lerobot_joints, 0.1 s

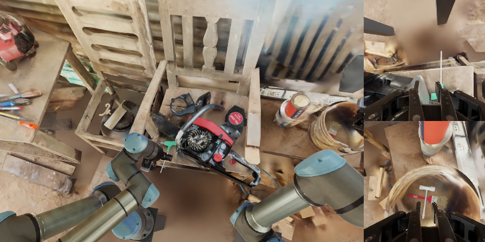R joints 47 -61 75 -103 -83 61, 611 -643 190, 9 10 -99, 97 -24 6, 24. L joints 55 -119 142 -125 -96 -25, 313 208 155, 11 -20 -97, 18 97 -18, 34. Camera 73 -1 1198, 39 14 -91, 18 -98 -8
{"right_j1.pos": 46.6, "right_j2.pos": -61.5, "right_j3.pos": 74.7, "right_j4.pos": -102.9, "right_j5.pos": -82.6, "right_j6.pos": 61.3, "right_grip.pos": 27, "left_j1.pos": 54.7, "left_j2.pos": -119.1, "left_j3.pos": 141.6, "left_j4.pos": -125.3, "left_j5.pos": -96.2, "left_j6.pos": -25.2, "left_grip.pos": 39}

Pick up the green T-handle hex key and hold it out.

{"right_j1.pos": 46.6, "right_j2.pos": -61.5, "right_j3.pos": 74.7, "right_j4.pos": -102.9, "right_j5.pos": -82.6, "right_j6.pos": 61.3, "right_grip.pos": 27, "left_j1.pos": 54.7, "left_j2.pos": -119.4, "left_j3.pos": 142.3, "left_j4.pos": -125.7, "left_j5.pos": -96.1, "left_j6.pos": -26.1, "left_grip.pos": 39}
